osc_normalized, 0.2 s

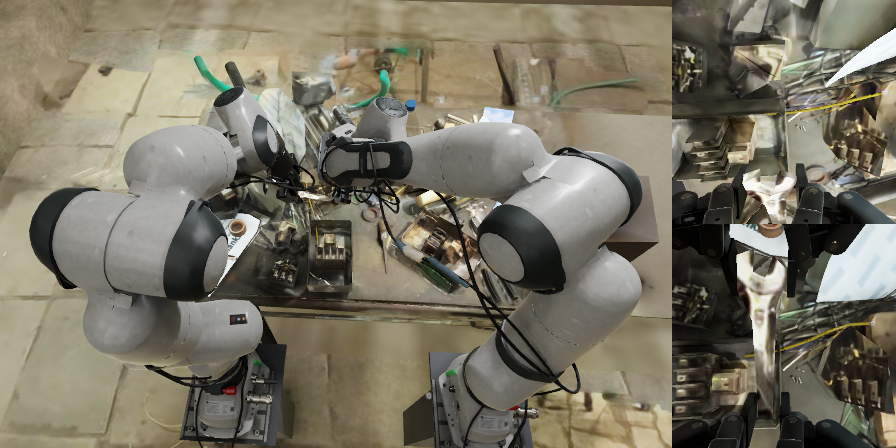R 432 63 185, 0 33 -94, 100 0 0, 23. L 428 163 199, -1 -32 -95, 100 -4 0, 40. Camera -197 24 1115, 50 3 -86, 5 -100 -1

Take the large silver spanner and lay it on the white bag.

[0.000, 0.002, 0.000, -0.005, 0.007, 0.000, -0.42, -0.001, 0.003, -0.002, 0.000, 0.000, 0.000, 0.99]
